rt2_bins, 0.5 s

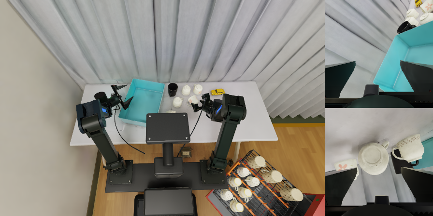R 452 -227 60, 72 52 -46, -42 85 31, 83. L 449 231 205, 69 -71 -16, -53 -34 -78, 84. Camera -84 23 993, 47 0 -88, 0 -100 0

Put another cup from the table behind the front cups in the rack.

0 141 136 114 128 128 128 13 128 128 128 128 128 128 0
